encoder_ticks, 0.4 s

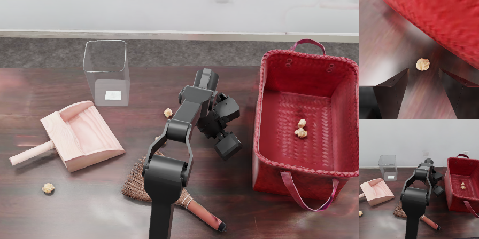R joints -34 112 80 -42 22 43, 312 -288 51, -1 -46 -89, -98 -15 9, 51. Camera -287 37 1074, 55 -18 -81, -31 -95 0
1663,3322,2959,1565,2304,2536,51

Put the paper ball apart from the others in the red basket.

1651,3353,2945,1616,2306,2523,51
